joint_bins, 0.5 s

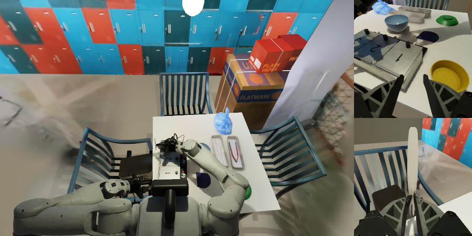R joints -48 -59 29 -84 38 16 28, 491 94 155, 31 86 -41, 94 -34 0, 9. L joints 64 4 -12 -134 -45 -4 -9, 247 113 139, 36 -73 -58, -90 -43 0, 35. Camera -123 -10 1219, 62 -2 -78, -1 -100 2

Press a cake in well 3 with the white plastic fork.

131 105 121 134 124 137 119 0 128 129 128 127 128 128 127 112
